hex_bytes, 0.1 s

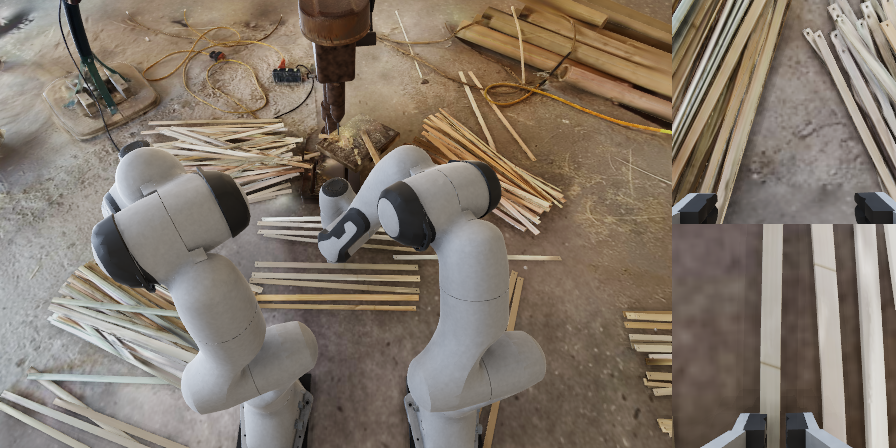R -19 1114 651, 0 100 2, 12 -2 99, 10. L -468 957 641, 0 100 0, 3 0 100, 78. Camera 1140, -2 84 54, 100 2 0

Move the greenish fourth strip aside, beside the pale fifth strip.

6D281C7E280B7FB7EEFFF800800800800800800015
